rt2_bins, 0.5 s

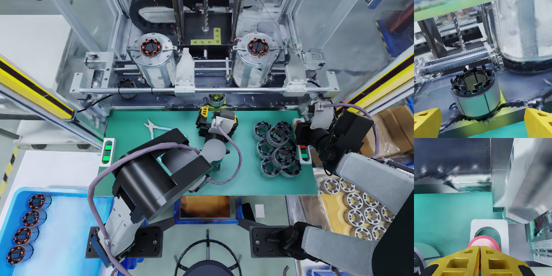R 345 -317 14, 71 4 -70, 0 -100 -6, 0. L 383 -39 42, 99 -15 -6, -16 -97 -21, 68. Camera 92 0 591, 34 0 -94, 0 -100 0

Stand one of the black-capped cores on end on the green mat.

0 128 128 128 128 128 128 255 131 125 122 102 130 141 37
